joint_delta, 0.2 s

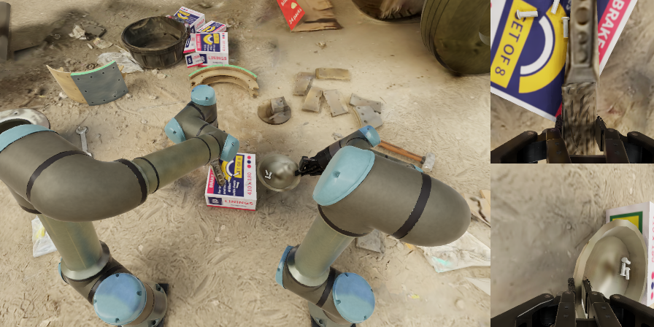R joints 61 -81 123 -113 -57 -31, 465 -243 91, 2 62 -79, 5 79 62, 12. L joints 57 -74 105 -123 -88 -53, 551 115 124, 6 2 -100, -35 94 -1, 38. Camera -96 1 991, 56 -3 -83, -1 -100 3

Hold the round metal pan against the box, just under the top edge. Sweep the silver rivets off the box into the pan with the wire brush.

R501504500494500501488 L489513484505501489462
